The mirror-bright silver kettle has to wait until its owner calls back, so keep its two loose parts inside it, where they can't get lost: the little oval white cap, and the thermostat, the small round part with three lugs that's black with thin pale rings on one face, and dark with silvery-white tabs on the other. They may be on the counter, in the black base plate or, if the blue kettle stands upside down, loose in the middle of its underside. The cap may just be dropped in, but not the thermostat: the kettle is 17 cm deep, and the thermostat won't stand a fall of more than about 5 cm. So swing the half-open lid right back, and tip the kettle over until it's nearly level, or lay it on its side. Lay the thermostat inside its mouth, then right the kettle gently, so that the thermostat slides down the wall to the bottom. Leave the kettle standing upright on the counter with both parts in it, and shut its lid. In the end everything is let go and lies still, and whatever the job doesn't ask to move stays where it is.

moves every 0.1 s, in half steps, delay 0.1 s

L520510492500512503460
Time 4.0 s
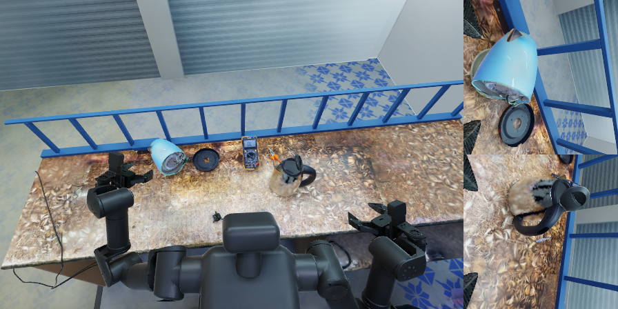C556 R620748352468558575592502538095e607759256 L398750402529559575594499465095e398752293

L542518486501526507460
L553528479498532510460
L558532475497534511470
L561532475499536511487
L562534476498538510495
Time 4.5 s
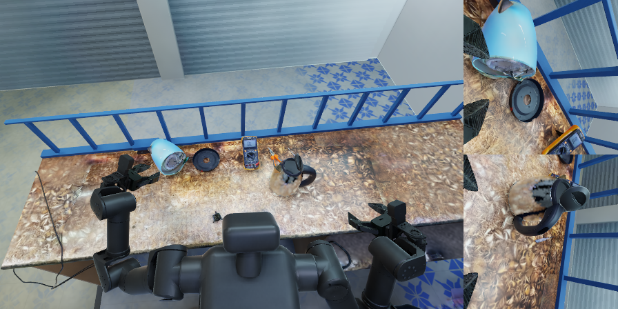C556 R620748352468558575592502538095e607759256 L410755398542561567582506443051e397753288

L561534475498538510500
L559534476497536511500
L559534476497536511500
L561534477499538511500
L559534476498538510500
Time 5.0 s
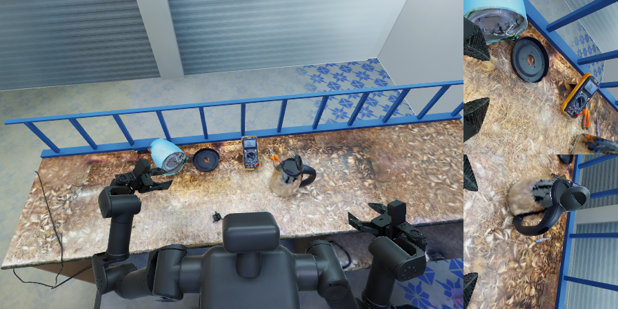C556 R620748352468558575592502538095e607759256 L426762392556566550557513419049e396751285

L561534475498536510500
L559530476499536511500
L561530477499538511500
L561528477498538510500
L561530477498536510500
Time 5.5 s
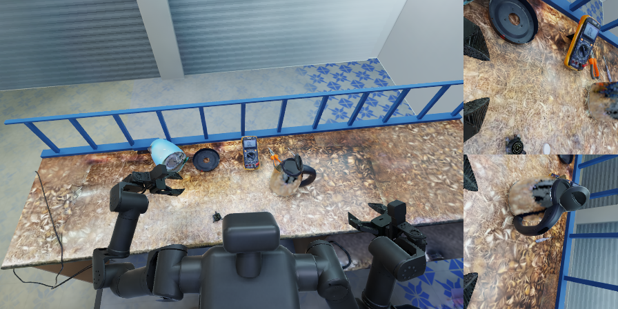C556 R620748352468558575592502538095e607759256 L441770386563572529526516405049e394749287

L559528479499536511500e486474529
L559528479499538511500e487472533
L558528477499538511500
L561528477499536511500
L560526480499536511500
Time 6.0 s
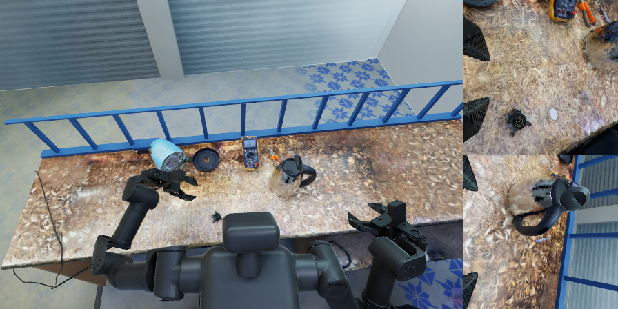C556 R620748352468558575592502538095e607759256 L457778380562578507491516402049e393745295

L563526480499538511500e512492552
L563526480501538510500e514490555
L559526482501538510500
L560526480498538510500
L565524479500538508500
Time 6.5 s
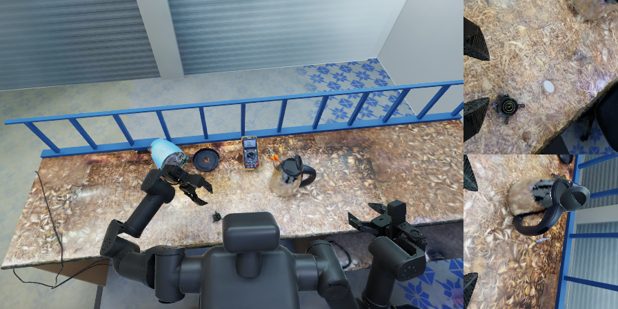C556 R620748352468558575592502538095e607759256 L471785374553584487458513410049e397745307

L565524482501538510500e530490560
L563526480501538510500e530484562
L559526482502538511500
L562526479499538511500
L540514488500522506500e525484542
